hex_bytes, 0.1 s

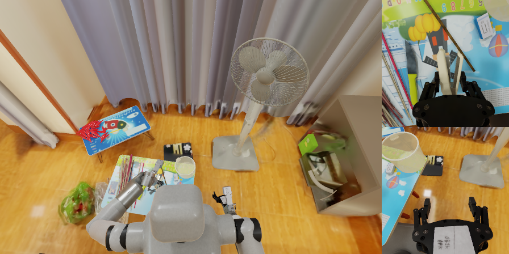R 196 1296 377, -17 57 81, 98 -1 20, 70. L -201 1381 472, 8 96 28, 96 1 -29, 36. Camera 1482, 1 84 55, 100 -1 0

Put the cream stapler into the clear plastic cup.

8008008008008008000008B08977B57E380C7EE9BD
